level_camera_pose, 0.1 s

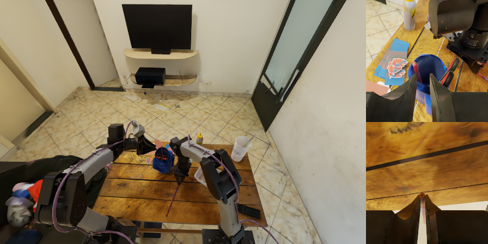R -20 779 326, -6 98 -16, 94 0 -35, 6. L -153 636 450, 94 22 28, 31 -12 -94, 17. Camera 832, 0 71 71, 100 0 0
R495695331494598484594500465006 L462659362594522528531488406017

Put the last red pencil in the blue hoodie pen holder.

R495694332494599485594501466000 L461659362593522529532487406018
